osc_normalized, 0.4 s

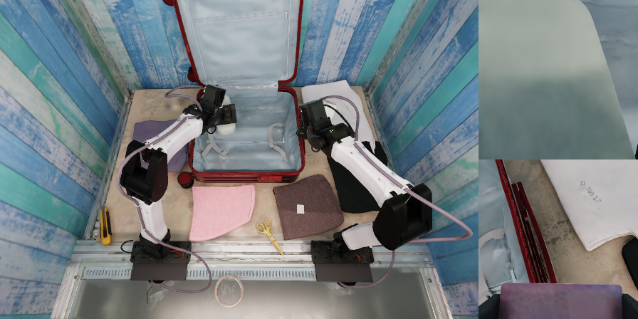R 375 -219 212, 70 -18 -69, -34 -94 -10, 58. L 478 99 161, 67 -19 -72, -5 -98 21, 81. Camera -170 18 947, 50 2 -87, 0 -100 -2

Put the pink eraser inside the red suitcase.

[0.120, 0.247, -0.100, -0.030, 0.024, 0.071, -0.01, 0.001, -0.005, -0.232, 0.000, 0.000, -0.009, -0.32]
